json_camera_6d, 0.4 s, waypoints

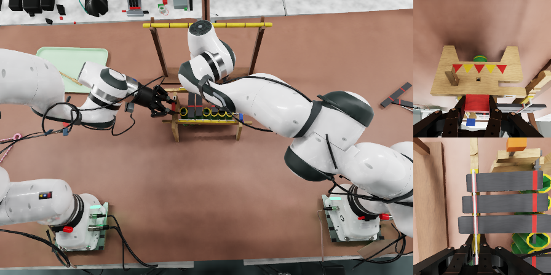R 2 -209 1058, 6 34 94, -1 94 -34, 13. L -138 -121 1001, 72 25 65, 0 -93 36, 41. Camera 1039, -2 -36 -93
{"right": {"position": [0.002, -0.209, 1.058], "rotation": [0.998, -0.010, -0.061, -0.012, 0.939, -0.343], "gripper": 0.013}, "left": {"position": [-0.138, -0.121, 1.001], "rotation": [-0.693, 0.258, 0.674, 0.002, -0.933, 0.359], "gripper": 0.041}}

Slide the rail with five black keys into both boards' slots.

{"right": {"position": [0.000, -0.209, 1.059], "rotation": [0.998, -0.011, -0.063, -0.011, 0.940, -0.341], "gripper": 0.000}, "left": {"position": [-0.138, -0.121, 1.001], "rotation": [-0.693, 0.258, 0.674, 0.002, -0.933, 0.359], "gripper": 0.000}}
